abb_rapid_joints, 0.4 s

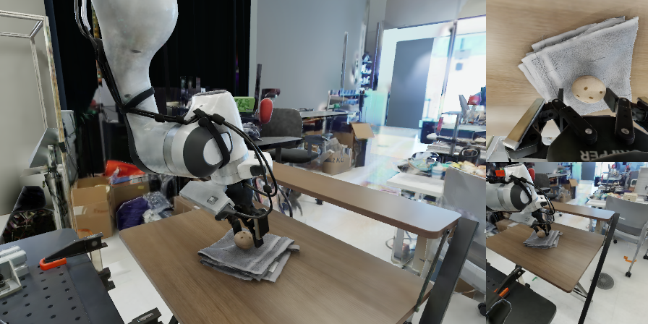R joints 1 47 2 -113 -17 176 14, 647 57 43, 27 2 -96, -8 100 0, 68. Camera 269 -426 379, 58 78 -24, 80 -60 0
MoveAbsJ [1.0,46.8,1.6,-113.3,-17.2,176.5,14.0], vmax, fine, tool0;
g_MoveTo 68.5;

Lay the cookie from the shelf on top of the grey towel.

MoveAbsJ [-0.9,36.8,3.7,-120.5,-16.9,173.3,13.3], vmax, fine, tool0;
g_MoveTo 79.6;
